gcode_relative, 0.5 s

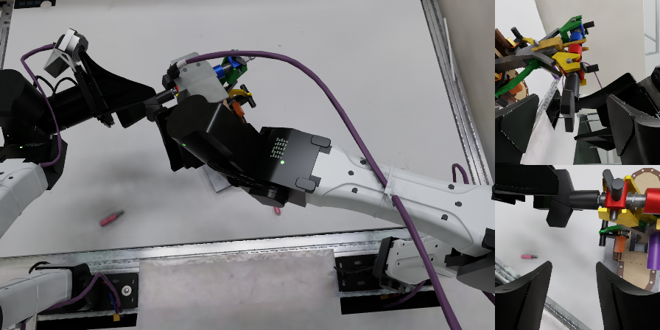R 231 70 246, 67 54 -50, 50 -83 -23, 50. L 297 120 257, 38 -92 0, -25 -11 96, 79. Camera -30 -28 804, 33 -1 -94, -7 -100 -1

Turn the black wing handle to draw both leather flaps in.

T1 G91 G1 X0.0 Y0.0 Z0.0 A0.0 B0.0 C0.0 S51.2
T2 G91 G1 X1.0 Y-0.2 Z-0.4 A0.0 B0.2 C-0.1 S39.1
